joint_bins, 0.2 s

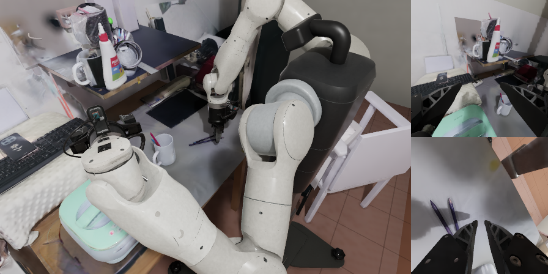R joints 33 -98 -71 -100 -38 -21 -19, 321 -9 47, -17 20 -96, -75 60 26, 17. L joints 120 -46 -159 -122 -49 52 -49, 357 399 378, 88 -39 -28, -39 -92 2, 82. Camera -131 574 752, 48 -55 -68, -76 -65 -2

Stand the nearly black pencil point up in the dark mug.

135 123 123 128 100 132 130 54 128 128 128 128 128 128 128 255
